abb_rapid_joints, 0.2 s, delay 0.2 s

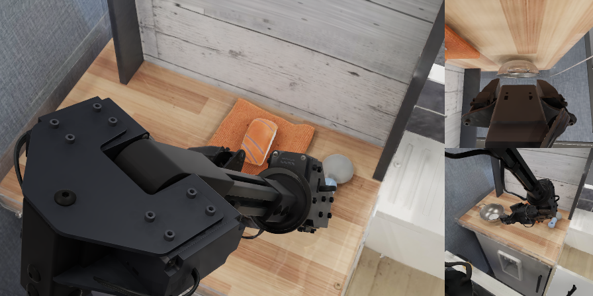R joints -20 20 34 62 75 34, 272 40 59, 8 86 -51, -100 9 0, 55. Camera 12 -134 593, 50 24 -83, 44 -90 0
MoveAbsJ [-19.9,19.8,34.2,61.9,75.3,33.7], vmax, fine, tool0;
g_MoveTo 55.0;

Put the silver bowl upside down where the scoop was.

MoveAbsJ [-16.3,23.2,36.2,66.5,71.1,29.8], vmax, fine, tool0;
g_MoveTo 56.0;
